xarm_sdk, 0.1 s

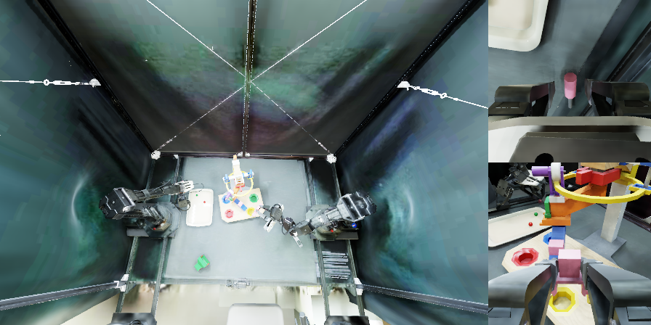R 41 -82 157, 55 78 -30, 82 -57 2, 19. L 213 376 23, 38 12 -92, -31 95 0, 33. Camera -218 19 1240, 44 -2 -90, 1 -100 2
right.set_servo_cartesian([41.1, -82.3, 157.3, 175.2, -72.6, 59.9])
right.set_gripper_position(267)
left.set_servo_cartesian([212.9, 375.5, 22.8, -179.8, 23.5, -161.8])
left.set_gripper_position(450)

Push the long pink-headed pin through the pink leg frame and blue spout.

right.set_servo_cartesian([41.0, -82.3, 157.4, 175.3, -72.7, 59.7])
right.set_gripper_position(0)
left.set_servo_cartesian([213.2, 376.4, 19.6, -180.0, 23.3, -162.0])
left.set_gripper_position(465)
